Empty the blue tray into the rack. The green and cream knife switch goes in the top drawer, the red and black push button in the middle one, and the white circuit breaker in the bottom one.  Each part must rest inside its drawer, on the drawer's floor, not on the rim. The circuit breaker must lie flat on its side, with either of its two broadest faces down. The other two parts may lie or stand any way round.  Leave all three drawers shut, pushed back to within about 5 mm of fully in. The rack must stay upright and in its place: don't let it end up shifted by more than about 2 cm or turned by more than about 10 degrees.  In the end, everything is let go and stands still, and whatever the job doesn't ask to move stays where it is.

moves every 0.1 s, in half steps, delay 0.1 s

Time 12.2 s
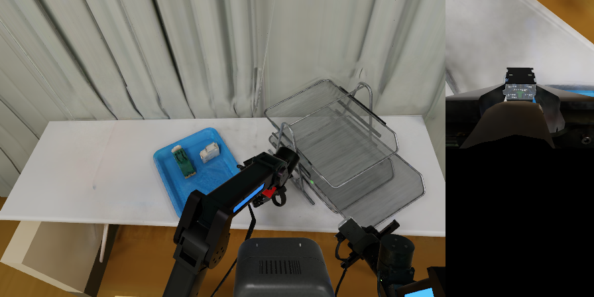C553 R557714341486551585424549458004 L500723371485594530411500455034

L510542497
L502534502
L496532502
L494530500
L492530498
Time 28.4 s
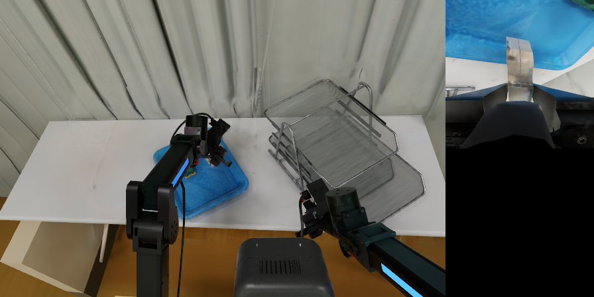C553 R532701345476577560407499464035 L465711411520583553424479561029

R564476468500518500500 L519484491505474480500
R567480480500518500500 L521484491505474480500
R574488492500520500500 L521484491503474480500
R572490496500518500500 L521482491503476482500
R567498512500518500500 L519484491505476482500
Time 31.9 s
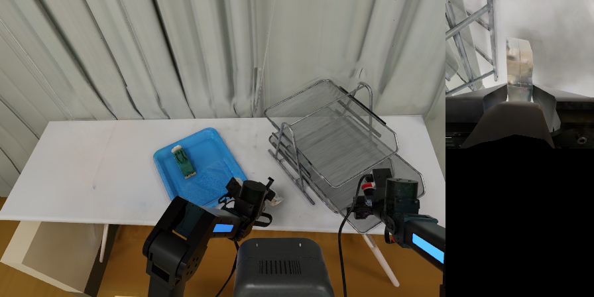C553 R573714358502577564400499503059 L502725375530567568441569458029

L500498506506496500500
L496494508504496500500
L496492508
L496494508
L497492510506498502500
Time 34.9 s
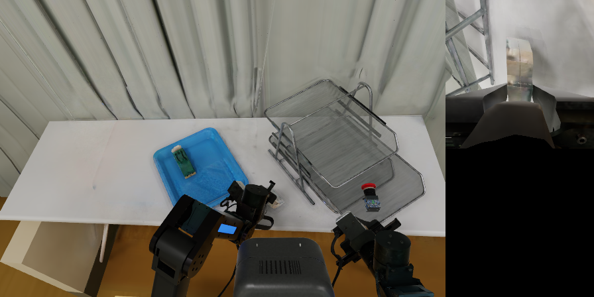C553 R554704338489553584420546461032 L503729375530566569442570458029

R511524511508494496500 L498502506
R509518510506496500500 L498500506
R506512508 L498502506
R506512504 L498502506
R502508502 L496500506
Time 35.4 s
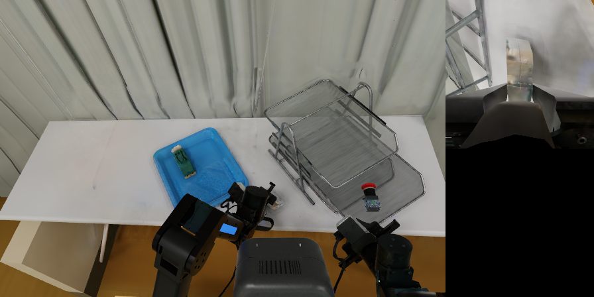C553 R556710340488551585423549460032 L503731375530566569442570458029

R502508502 L496498504
R502510502 L496498504
R504510502 L496498504
R504508504 L496498504
R502504502502496500494 L496498504502498502514
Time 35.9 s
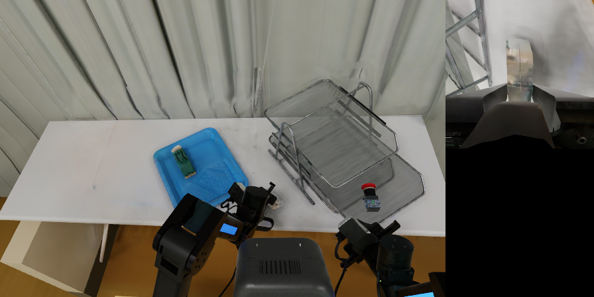C553 R558713341488551585423549460032 L503731375530566569442570458029

R498500500502496500494 L496498504502498502513
R496498500502496500488 L496500502502498504509
R496498500502498500488 L494502500
R496498500502498500488 L496502500
R498498498500498500490 L496504500
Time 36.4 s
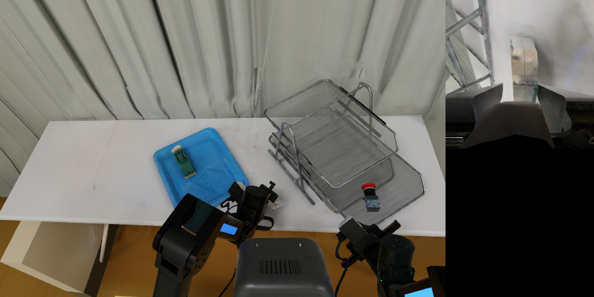C553 R558714341487551585423549459016 L503730375530564570443571459042

R498498498500498500492 L496504498
R498500498500498500494 L496504498
R500498500502500500495 L496504498
L496504498
L496504498
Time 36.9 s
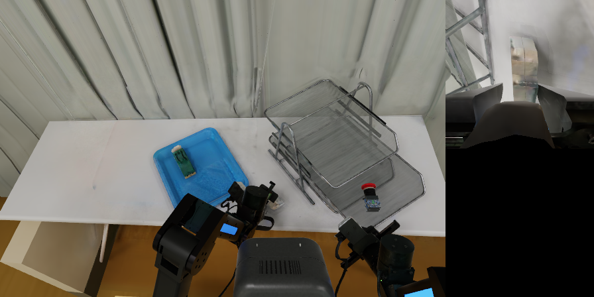C553 R558714341487551585423549459004 L503730376530564571443571459042

L496504498
R502498500502500498504 L496504498
L498504498
L498504498
L498504498
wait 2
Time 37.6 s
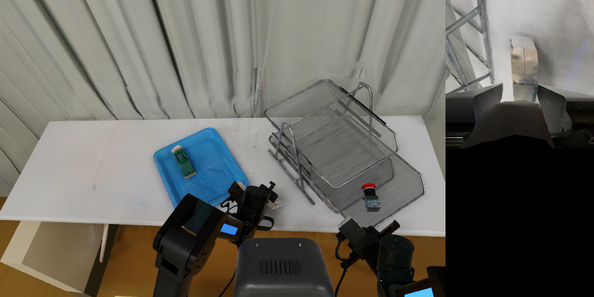C553 R558714341487551585423549459004 L503730376529564571442571460042

hold
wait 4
L495496488
L491494477
L490486473
L497476476
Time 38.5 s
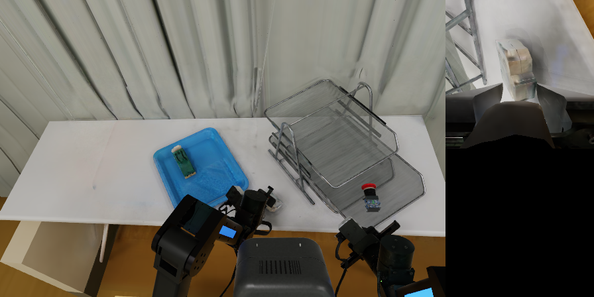C553 R558714341487551585423549459004 L500732372528567569441568458042

R488496527 L496470474504500496500
R473496554 L490470469
R470496562 L486450473
R473496554 L485430479502498500500
R477496545 L485422485
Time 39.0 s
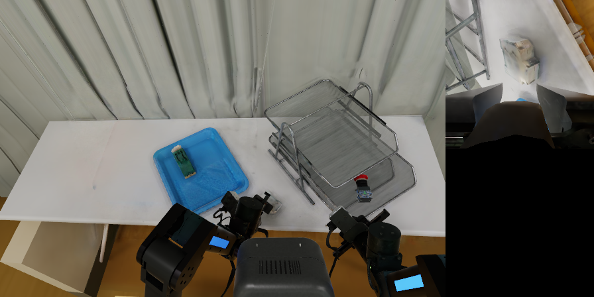C553 R553713350487551585424550458004 L497724365529565570441570459042

R477496547 L464450504501496514506
R475496552 L445474525500496526506
R477496545 L440484534500496528500
R478498539 L442482539502498528505
R480498539 L442484543502498530505
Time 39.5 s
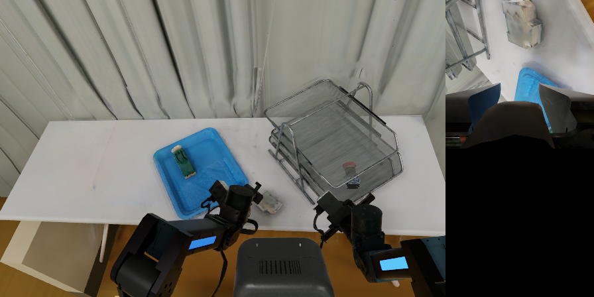C553 R548713360486551585424550458004 L488715368518568571433561458048

R482500535 L446488541502498528500
R485500525 L444494541502498528506
R489500521 L442496543502498530505
R491500517 L442494543502498528500
R493500510 L442496543502498528506
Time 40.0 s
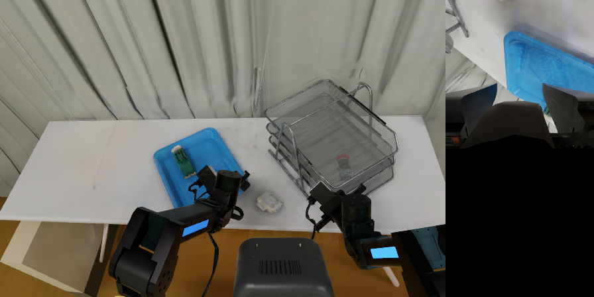C553 R545713367487551585424550458004 L474713379502569572422546457056

R496500506 L440500544502498528506
R498500504 L441500546502496528500
R498500502 L441502546502496528505
R498502502 L439506548502498528505
R498502502 L439508548502498528500
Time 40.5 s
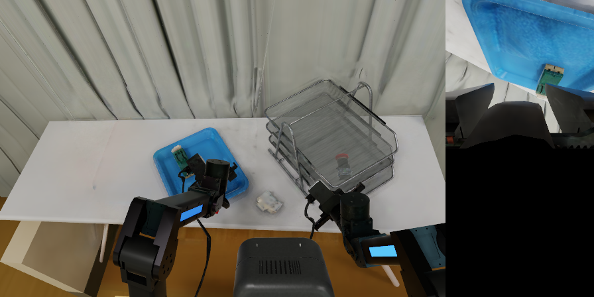C553 R545713367487551585424550458005 L460715389485567572415529456064

R498500504 L439506550504498526505
L441506552504498526500
L439508552504498526500
R498502502498502504520 L439508550504498526505
R498500502498502504520 L439508550504498526500
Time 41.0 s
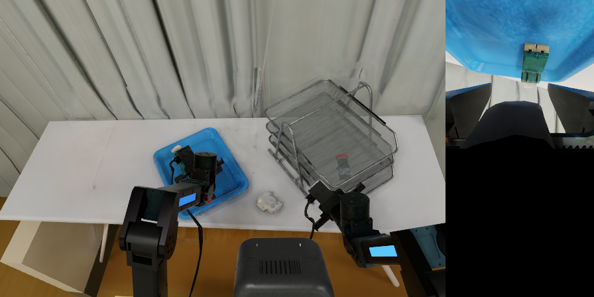C553 R545712368487551585424550458007 L445718400470563572412511454071

R498504500496502504514 L441506550503498524500
R502502500 L464502532503498516500
L487496515502500506500
R513502479498504504513 L504494508
R524504459498502504513 L506494506
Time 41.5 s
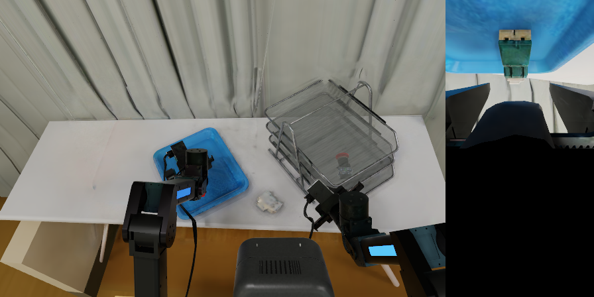C553 R544712367486551585425550458025 L436721406461558572412499453074

R531506446498502504508 L506494506
R527510442 L506496506
R521518441 L504494506
R519522445 L506494506
R510518461 L506496506
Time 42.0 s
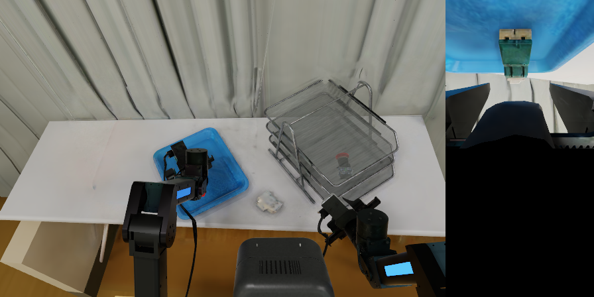C553 R552713356488550586424551460035 L436721407461558572411499454074

R503524480 L504494506
R499532490 L504494506
R499538490 L504496506
R497530490 L504496506
R498526492 L506496506
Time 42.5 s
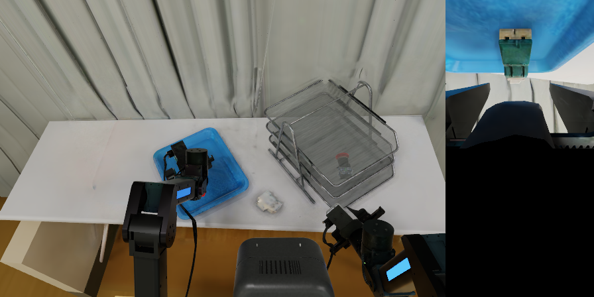C553 R554718352488550586424551460035 L436720407461558572411499454074

R498524492498498504500 L504494506
R497522490 L504496506
R497522490 L506496504
R495522490 L504496506
R496518492496498504500 L504496506
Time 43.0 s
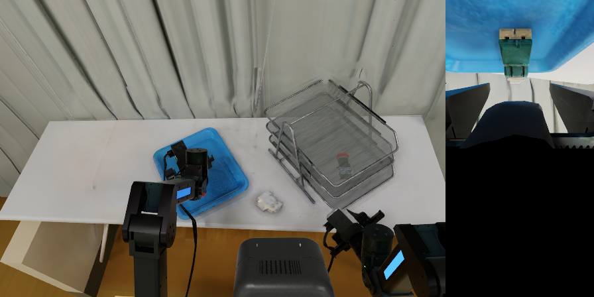C553 R555722352488549586424552460035 L436720407461558572411499454074

R496512492496498504500 L504494506
R496508492494498504500 L504496504
R494508492494498504500 L506496506
R493512490494498504500 L504496506
R493514490494498504500 L504496504
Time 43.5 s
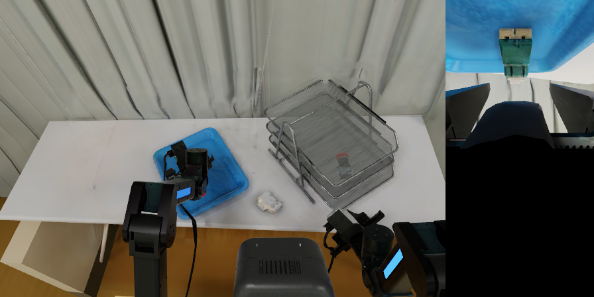C553 R555723352488549587425552460035 L436720407461558572411499454074

R493512490494498506500 L504496504
R493510490494500506500 L504496504
R493510490494500506500 L506496504
R495510490494500506500 L504496504
R496510492494500504500 L504496504
R496510492494500504500 L504496504
R495510490494500506500 L504496504
R495512490494500506500 L504496504
R486520505494500504500 L504496504
R479526521494498504500 L504496504
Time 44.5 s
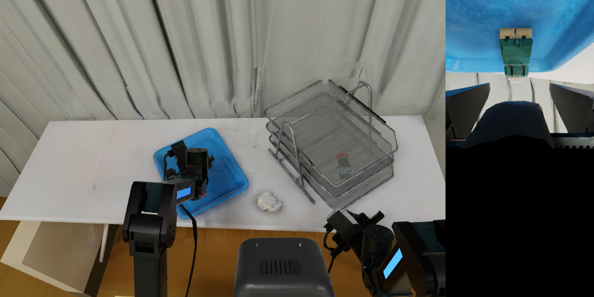C553 R554723353487549586425552460035 L436720407462558572411499454074

R476526527494498506500 L504498502
R479522523492500506500
R483520513492502506500
R486518507492502504500
R488518505492502504500
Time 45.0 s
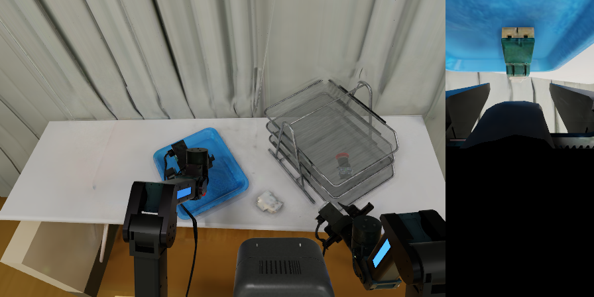C553 R551725360486548587425552459035 L436720407462557573411499454074

R488514505492500504500
R490516501492500506500
R490516499492502506495
R488514501492502506495
R488514503492500504500
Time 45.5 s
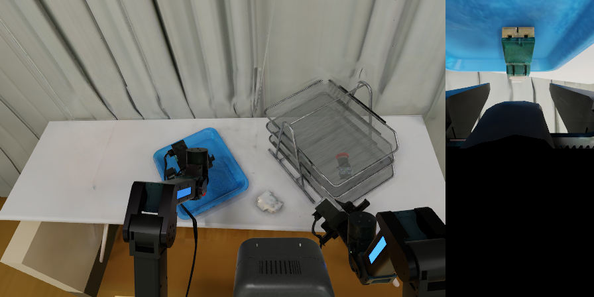C553 R549726363486548587425552459033 L436720407462557573411499454074

R492514500492500504500
R496516494492502504494
R495516490492502504494
R495516490492500504488
R495514490492500504488
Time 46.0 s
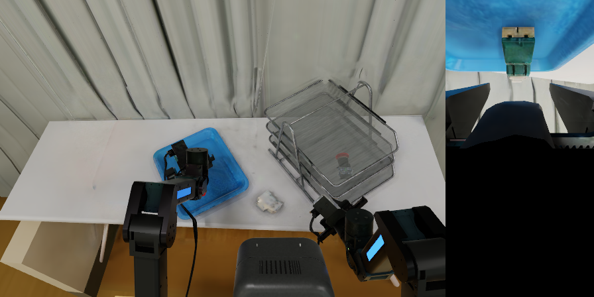C553 R548726364487548587425552459025 L436720407462557573411499454074

R495514490492500504488
R495514490492500504490
R496514492494500504492
R496512492494500504495
R498510492494502504496
